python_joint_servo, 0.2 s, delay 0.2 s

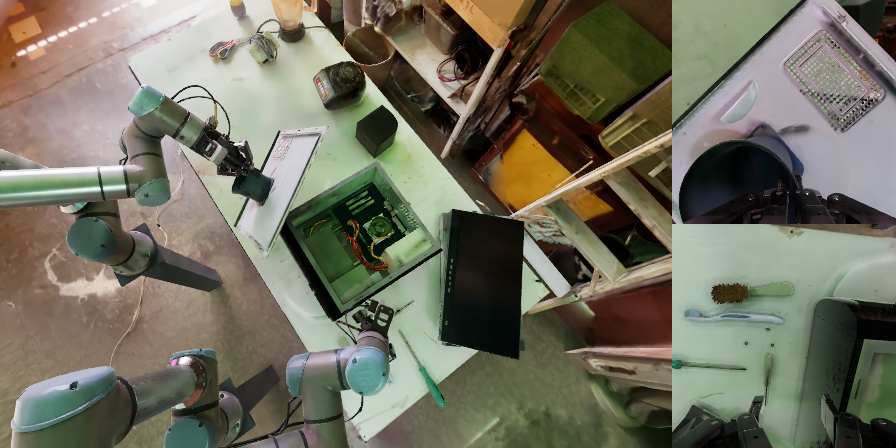R joints 65 -92 115 -125 -77 -26, 532 -345 218, 29 11 -95, -6 99 10, 54. L joints 74 -100 127 -157 -118 86, 487 177 306, 41 -61 -68, 78 -14 61, 6. Camera 449 -277 1158, 16 23 -96, 83 -56 0
right.servo_j([1.126, -1.603, 2.014, -2.188, -1.349, -0.455])
right.gripper.move(0.054)
left.servo_j([1.298, -1.742, 2.215, -2.743, -2.057, 1.494])
left.gripper.move(0.006)

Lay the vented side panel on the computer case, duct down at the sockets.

left.servo_j([1.259, -1.772, 2.265, -2.872, -2.110, 1.577])
left.gripper.move(0.000)
